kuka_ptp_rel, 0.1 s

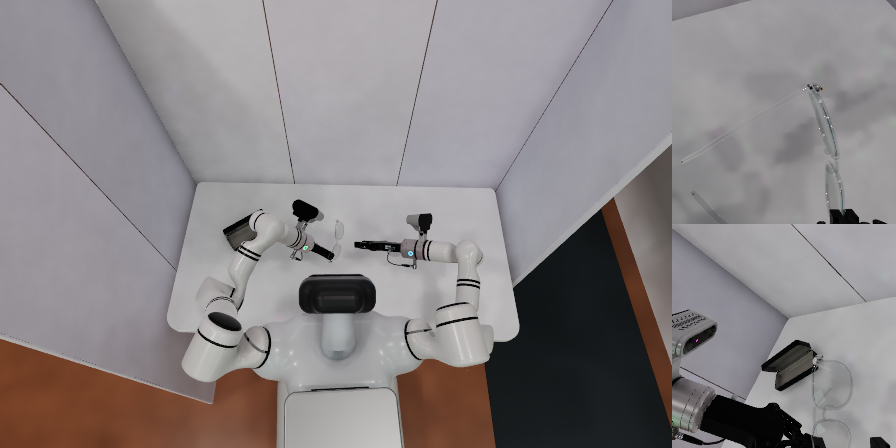R joints 11 115 -70 -87 -102 -85 156, 356 -92 200, 35 82 -46, 40 -57 -72, 41. L joints -42 -116 93 85 130 89 -179, 348 8 146, 10 -49 -87, -64 -70 32, 4. Camera -183 6 1336, 48 -2 -88, -5 -100 -1

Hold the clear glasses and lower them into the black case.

R: PTP_REL {A1 0.89, A2 0.38, A3 -2.88, A4 1.75, A5 -0.11, A6 3.47, A7 -0.29}
R: GRIP(39.7)
L: PTP_REL {A1 0.02, A2 -0.23, A3 -0.35, A4 -0.22, A5 -0.07, A6 0.07, A7 -0.35}
L: GRIP(0.0)
